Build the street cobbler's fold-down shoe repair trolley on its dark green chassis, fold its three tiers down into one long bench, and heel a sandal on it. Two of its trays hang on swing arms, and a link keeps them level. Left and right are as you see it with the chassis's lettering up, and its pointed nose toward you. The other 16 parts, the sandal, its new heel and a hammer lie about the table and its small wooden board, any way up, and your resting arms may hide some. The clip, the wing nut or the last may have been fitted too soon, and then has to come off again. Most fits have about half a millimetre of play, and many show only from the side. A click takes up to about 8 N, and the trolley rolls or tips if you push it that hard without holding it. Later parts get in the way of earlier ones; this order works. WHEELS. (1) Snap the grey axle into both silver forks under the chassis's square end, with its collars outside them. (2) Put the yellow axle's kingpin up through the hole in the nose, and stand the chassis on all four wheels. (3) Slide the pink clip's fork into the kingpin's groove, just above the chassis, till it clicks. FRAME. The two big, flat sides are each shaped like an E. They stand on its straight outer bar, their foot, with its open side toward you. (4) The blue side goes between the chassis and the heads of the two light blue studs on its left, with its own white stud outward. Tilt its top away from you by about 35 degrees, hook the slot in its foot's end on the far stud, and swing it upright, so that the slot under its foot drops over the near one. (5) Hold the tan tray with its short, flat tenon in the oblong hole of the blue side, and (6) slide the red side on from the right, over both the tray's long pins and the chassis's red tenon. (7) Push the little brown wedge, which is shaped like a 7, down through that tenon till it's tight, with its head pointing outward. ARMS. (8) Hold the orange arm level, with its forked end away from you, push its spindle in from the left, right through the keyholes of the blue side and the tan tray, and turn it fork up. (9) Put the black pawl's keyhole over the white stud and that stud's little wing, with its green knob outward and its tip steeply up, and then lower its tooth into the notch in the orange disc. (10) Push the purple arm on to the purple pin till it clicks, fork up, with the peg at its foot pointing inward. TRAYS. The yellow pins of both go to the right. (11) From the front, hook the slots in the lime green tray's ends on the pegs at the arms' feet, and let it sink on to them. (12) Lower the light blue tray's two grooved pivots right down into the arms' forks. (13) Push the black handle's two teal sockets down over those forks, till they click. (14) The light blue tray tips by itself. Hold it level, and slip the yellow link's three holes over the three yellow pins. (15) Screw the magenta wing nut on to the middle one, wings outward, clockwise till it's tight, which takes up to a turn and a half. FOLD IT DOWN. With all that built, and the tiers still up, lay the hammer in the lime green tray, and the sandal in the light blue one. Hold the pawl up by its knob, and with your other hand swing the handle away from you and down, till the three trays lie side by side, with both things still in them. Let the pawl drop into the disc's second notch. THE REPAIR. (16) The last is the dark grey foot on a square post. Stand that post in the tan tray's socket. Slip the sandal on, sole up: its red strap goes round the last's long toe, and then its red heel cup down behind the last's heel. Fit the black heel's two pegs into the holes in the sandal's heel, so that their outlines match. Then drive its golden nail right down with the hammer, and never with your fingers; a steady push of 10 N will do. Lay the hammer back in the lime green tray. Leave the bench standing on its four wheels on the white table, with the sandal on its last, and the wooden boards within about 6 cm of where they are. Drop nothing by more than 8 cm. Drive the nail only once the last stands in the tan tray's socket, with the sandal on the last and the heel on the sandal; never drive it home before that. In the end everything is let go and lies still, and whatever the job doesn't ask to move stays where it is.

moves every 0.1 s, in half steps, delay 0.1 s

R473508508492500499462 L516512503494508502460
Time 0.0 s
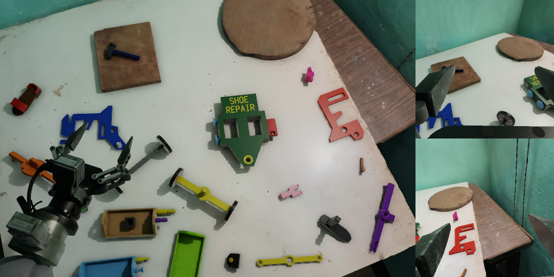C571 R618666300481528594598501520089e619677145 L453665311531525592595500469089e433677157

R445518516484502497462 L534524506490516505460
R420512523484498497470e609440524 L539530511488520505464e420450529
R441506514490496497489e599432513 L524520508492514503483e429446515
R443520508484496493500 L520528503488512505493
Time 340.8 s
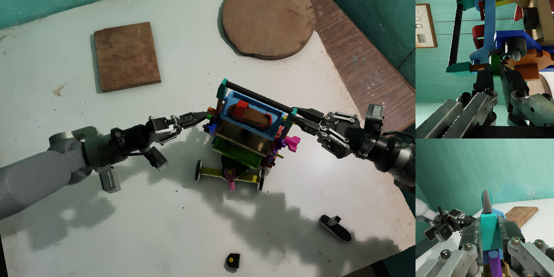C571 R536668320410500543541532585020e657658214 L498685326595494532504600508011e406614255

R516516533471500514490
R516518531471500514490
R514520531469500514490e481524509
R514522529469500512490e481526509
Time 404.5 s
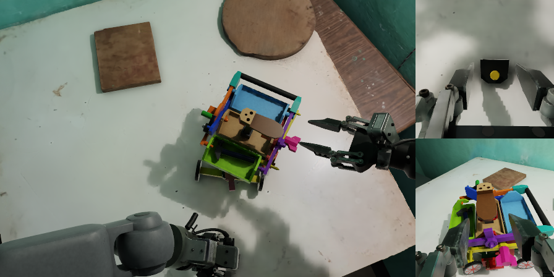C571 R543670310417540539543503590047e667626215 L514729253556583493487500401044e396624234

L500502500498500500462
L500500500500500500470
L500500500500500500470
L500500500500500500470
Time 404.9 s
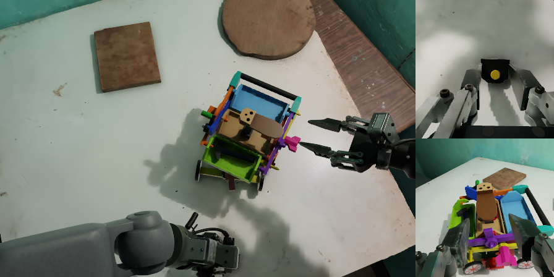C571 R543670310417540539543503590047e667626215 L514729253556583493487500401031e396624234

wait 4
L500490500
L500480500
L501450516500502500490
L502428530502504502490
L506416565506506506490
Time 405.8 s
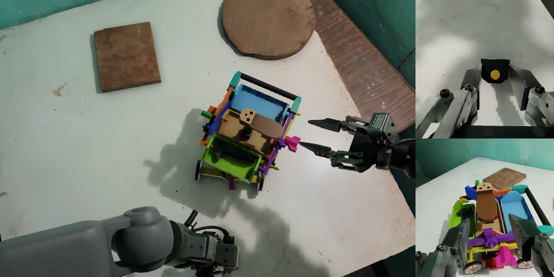C571 R543670310417540539543503590047e667626215 L513723254555583491486498401031e395622234

L506416581505510510490
L507418599509512513490
L505418601509510513490
L505418599507510513490
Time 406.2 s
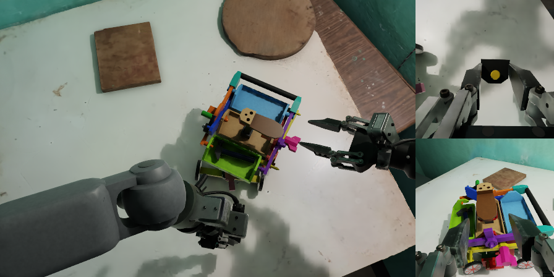C571 R543670310417540539543503590047e667626215 L514707268547587489479499402031e399616242

L505418599505510510490
L505418601505510510490
L503418600507508513490
L505418601507510513490
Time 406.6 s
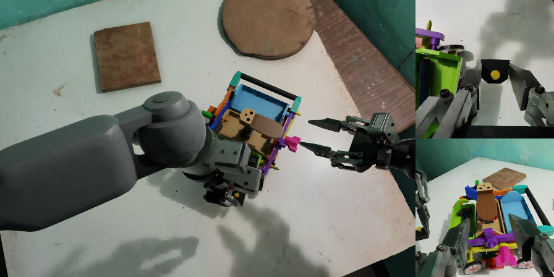C571 R543670310417540539543503590047e667626215 L514693283540591486472498404031e406609253

L505420601507510513490
L507426607507510513490
L509432607507510515490
L508458587505508512490e569438539
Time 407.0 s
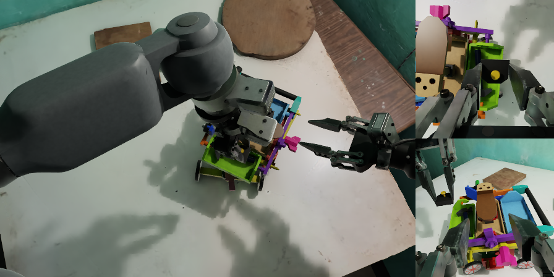C571 R543670310417540539543503590047e667626215 L515677303528595487462498407031e419597265

L508482561504504506490e552450524
L501496544502502506490
L502498534502502506490
L504496526
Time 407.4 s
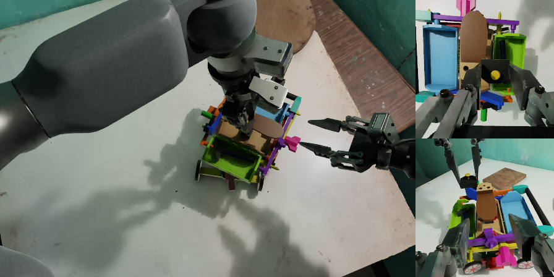C571 R543670310417540539543503590047e667626215 L517673315522597487459497409031e430588271

L502496522502502502490e526468504
L503498518e526464502
L499496520504502504490
L501498518
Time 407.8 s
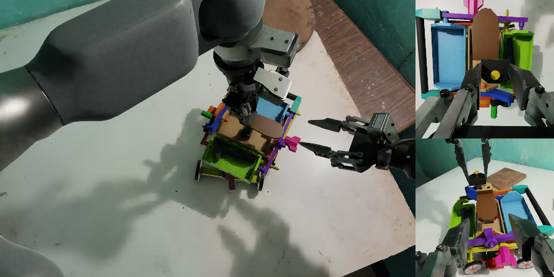C571 R543670310417540539543503590047e667626215 L518673318520597488457497410031e435584272

L503498516502502504490
L501498510e522478502
L502498506e514480499
L496496506
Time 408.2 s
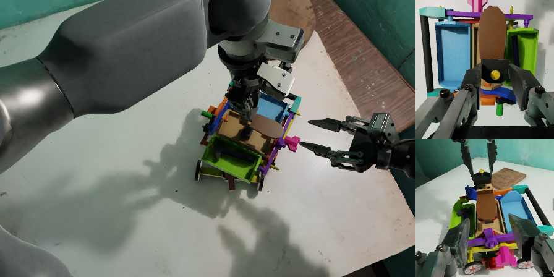C571 R543670310417540539543503590047e667626215 L518673320518598488456497410031e438582273

hold
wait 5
L500504500498500496490
L500506500
L500508500498498494490
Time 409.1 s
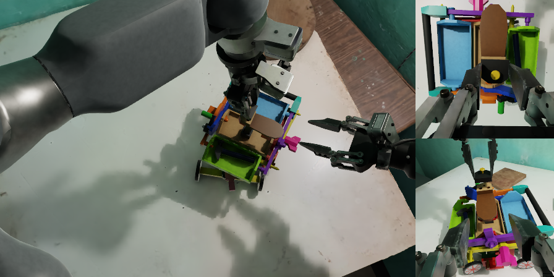C571 R543670310417540539543503590047e667626215 L518673321519597488456497410031e438581273

L504508498499500492490
L502510496499500492490e494496494
L502510496498500494490e498492494
L498508498
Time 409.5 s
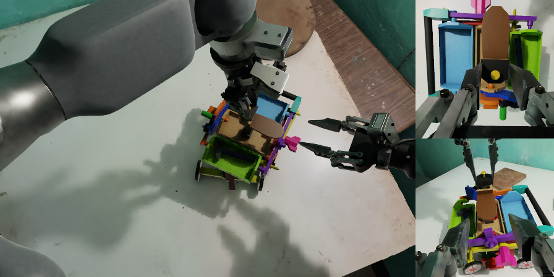C571 R543670310417540539543503590047e667626215 L518674321524596488457499410031e436582272

L502506498
L502506496
L500508496
L500510496
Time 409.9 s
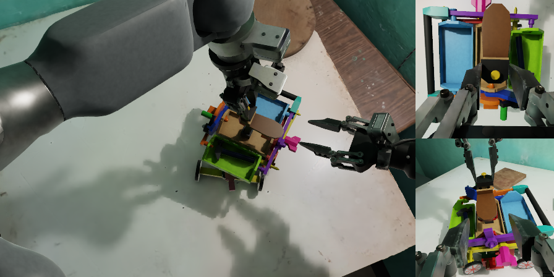C571 R543670310417540539543503590047e667626215 L518675321524596488457500410031e436582272

L500510498e506492498
L500510496e506490498
L500506498
L502504498
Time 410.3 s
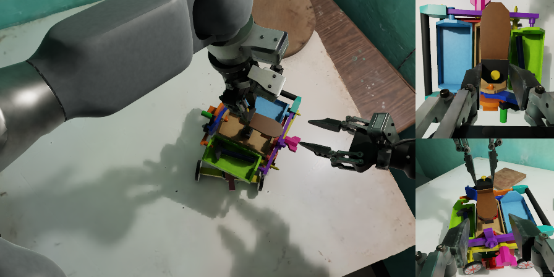C571 R543670310417540539543503590047e667626215 L518677321525596488457499410031e436581272

L502504498
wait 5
L500502500
L502500500
L500500500500500500518
L500500500500500500518
L500500500500500500516
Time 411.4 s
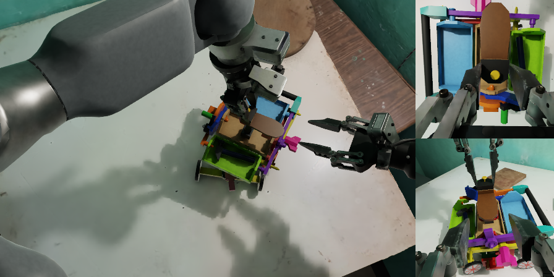C571 R543670310417540539543503590047e667626215 L518677321525596487457499410036e437581272

L502496500500500500506
L502496500
L502496500
L502496500
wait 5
R511520481504510494513 L496486502
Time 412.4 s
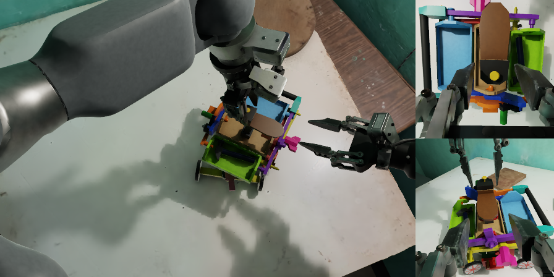C571 R543670310417540539543503590047e668626215 L518677321524596487457499410047e437580272

R523538461509520489513 L494474504
R515536455503512490510 L496478506
R513536453503512490500 L488466505
R525544456507518486500 L480448501502498500500
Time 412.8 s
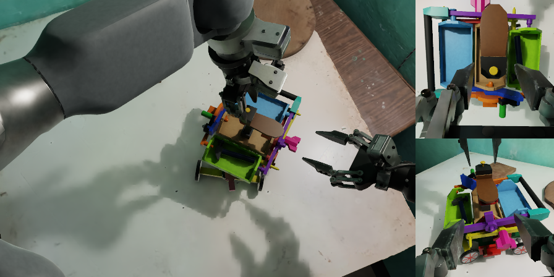C571 R546676305424543549553495585059e669623208 L517673321524596487456499410047e436579271

R513538453503512490500 L483454507
R502518474 L475488480508492507500
R498504494 L463514453509488515500e471468460
L464516447509490513500e475468460
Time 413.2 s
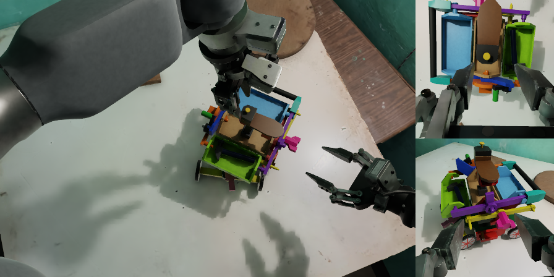C571 R549681299430545556558490581060e670621202 L513667320521597492461501408047e433575266

L473534454507492511500
L475550462505492510500
L480552465503496508500
L488544477502498504500
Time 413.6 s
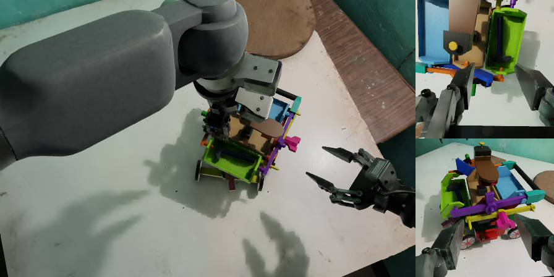C571 R549681299430545556558490581060e670621202 L507674312514599499467504406047e429572261

L493540483500498504500
L495534490e512490503
L497528492502500502500e514484499
L494520496
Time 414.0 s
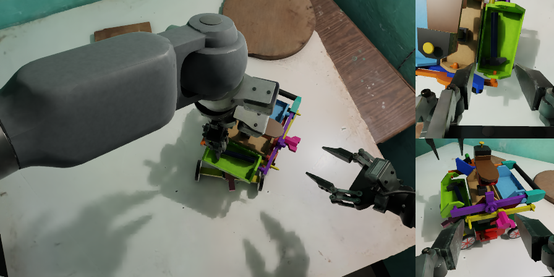C571 R549681299431546556558490581060e670621202 L507681310513599500469504405047e429572262

L497518492
L498518494
L498520494500498502500e516486501
L498520496e520480499
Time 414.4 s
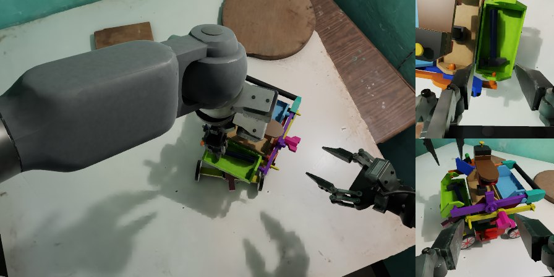C571 R549681299431546556558490581060e670621202 L506684309512599501469505405047e430571262

L496512496
L496506498
hold
hold
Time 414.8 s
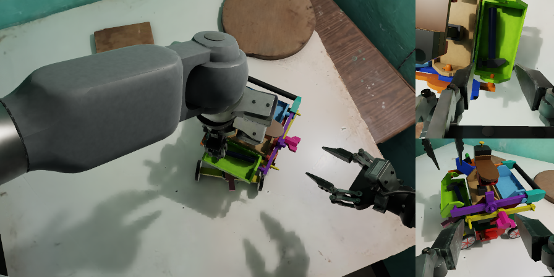C571 R549681299431546556558490581060e670621202 L506686308511599501469505405047e432570262

hold
L502528500500500500472
L506550500500498500472
L502552494496498502479
L502540494498500500493
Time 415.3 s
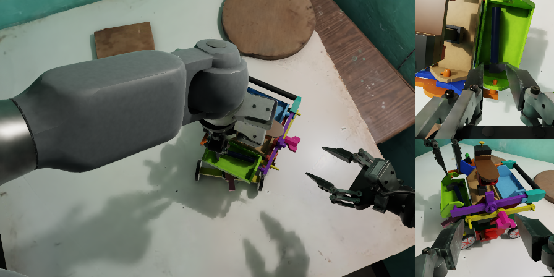C571 R549681299431546556558490581060e670621202 L507690309511599502470506405026e433571264

L504534500e521498511
L502532498e525492512
L496520500
L498516500
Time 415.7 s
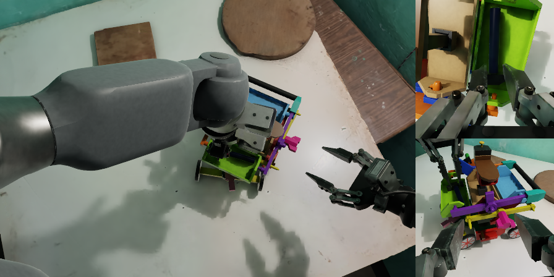C571 R549681299431546556558490581060e670621202 L508697308512599501470505405020e437572267

L500516500
L500518498e522494507
L500516500e524488506
L498514504
